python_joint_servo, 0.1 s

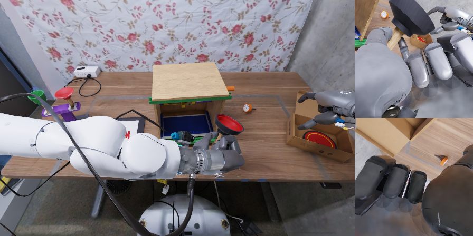R joints -77 -12 41 -137 -56 23 56, 428 -404 190, 23 -9 -97, -92 32 -25, 92, tips -72 -112 227, -72 -226 227, -20 -142 134, -1 -145 130, 17 -145 120. L joints -5 56 97 -155 132 -33 -14, 335 -97 209, 93 -37 0, -36 -91 -21, 14, tips -71 155 213, -73 180 215, -35 150 115, -16 152 116, 7 157 113. Camera 42 28 609, 68 1 -74, 0 -100 -1
right.servo_j([-1.344, -0.205, 0.721, -2.397, -0.969, 0.397, 0.975])
right.gripper.move(0.092)
right.move_thumb(-0.072, -0.112, 0.227)
right.move_index(-0.072, -0.226, 0.227)
right.move_middle(-0.020, -0.142, 0.134)
right.move_ring(-0.001, -0.145, 0.130)
right.move_little(0.017, -0.145, 0.120)
left.servo_j([-0.094, 0.981, 1.699, -2.711, 2.307, -0.570, -0.245])
left.gripper.move(0.014)
left.move_thumb(-0.071, 0.155, 0.213)
left.move_index(-0.073, 0.180, 0.215)
left.move_middle(-0.035, 0.150, 0.115)
left.move_ring(-0.016, 0.152, 0.116)
left.move_little(0.007, 0.157, 0.113)

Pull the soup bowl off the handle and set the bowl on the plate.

right.servo_j([-1.384, -0.290, 0.747, -2.386, -0.834, 0.494, 0.980])
right.gripper.move(0.094)
right.move_thumb(-0.072, -0.113, 0.227)
left.servo_j([-0.095, 0.982, 1.698, -2.711, 2.302, -0.569, -0.240])
left.gripper.move(0.000)
